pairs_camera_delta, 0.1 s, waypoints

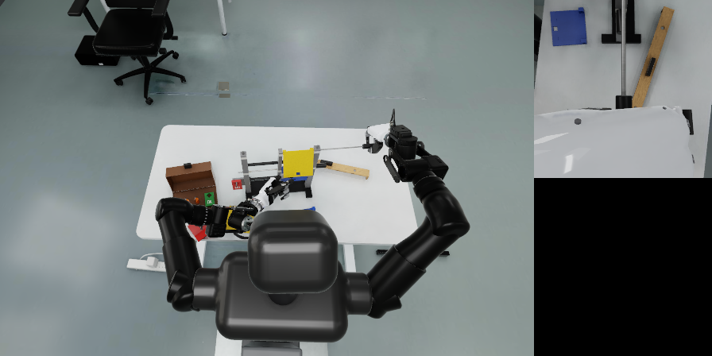R 375 -115 1069, -32 43 84, -8 -90 43, 18, tips -54 119 196, -56 174 188, -64 128 153, -84 130 144, -104 131 134. L 96 2 1095, 78 -58 -24, -5 -44 90, 22, tips 38 129 191, 44 180 195, 56 130 159, 76 134 150, 96 137 141. Camera 1190, -1 -47 -88

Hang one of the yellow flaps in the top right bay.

R: position x=+1 y=+0 z=+0 rotation rx=-0.1 ry=-0.1 rz=+0.1 grip=-18 thumb thumb_x=+0 thumb_y=-1 thumb_z=+0 index index_x=+0 index_y=+0 index_z=+0 | L: position x=+1 y=+7 z=-11 rotation rx=-0.4 ry=+0.1 rz=+0.0 grip=+15 thumb thumb_x=+0 thumb_y=-3 thumb_z=+1 index index_x=-1 index_y=+3 index_z=-1
